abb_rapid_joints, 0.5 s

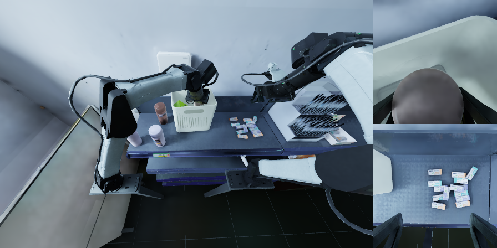R joints -11 73 85 -77 -5 -11, 269 -349 257, 42 1 -91, 2 -100 0, 84. L joints -51 124 119 -52 -16 -30, 377 -89 174, 54 -24 -81, -31 -95 8, 63. Camera -83 3 553, 61 -3 -79, -3 -100 2
T_ROB_R: MoveAbsJ [-11.4,73.2,85.0,-77.5,-5.3,-11.3], vmax, fine, tool0;
T_ROB_R: g_MoveTo 83.7;
T_ROB_L: MoveAbsJ [-51.1,124.2,119.0,-51.7,-15.6,-29.9], vmax, fine, tool0;
T_ROB_L: g_MoveTo 62.6;

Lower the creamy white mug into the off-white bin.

T_ROB_R: g_MoveTo 83.9;
T_ROB_L: MoveAbsJ [-51.7,128.7,122.1,-53.2,-18.3,-28.9], vmax, fine, tool0;
T_ROB_L: g_MoveTo 45.0;
